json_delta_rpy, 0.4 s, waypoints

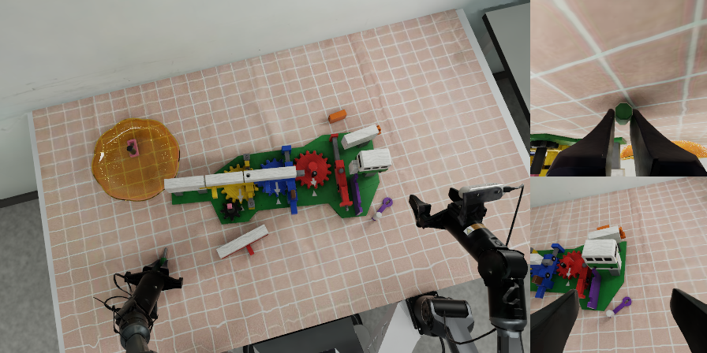R 254 -317 259, 73 3 -68, -8 -99 -13, 90. L 303 345 21, 56 -22 -80, 38 93 1, 14. Camera 167 97 1180, 25 -7 -97, -27 -96 0

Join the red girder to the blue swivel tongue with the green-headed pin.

{"right": {"position": {"x": 51.8, "y": 66.4, "z": -6.2}, "rotation": {"roll": -2.4, "pitch": 3.3, "yaw": 23.9}, "grip": 0.51}, "left": {"position": {"x": -0.3, "y": -0.2, "z": 0.0}, "rotation": {"roll": -0.1, "pitch": 0.0, "yaw": 0.0}, "grip": 0.00}}
